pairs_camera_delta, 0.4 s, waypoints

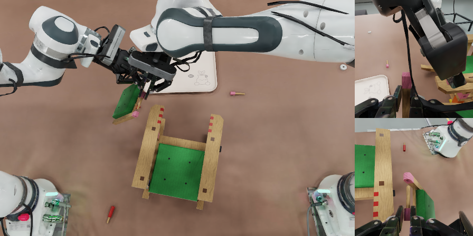R -103 -76 853, -35 69 63, -93 -35 -13, 12. L -100 -133 902, 81 41 41, -29 90 -32, 14. Camera 1034, -2 -35 -94

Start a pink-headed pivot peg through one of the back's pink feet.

R: position x=+0 y=+0 z=-1 rotation rx=-0.1 ry=+0.6 rz=+0.4 grip=-12 | L: position x=+0 y=+0 z=+0 rotation rx=+0.1 ry=+0.0 rz=+0.0 grip=-14
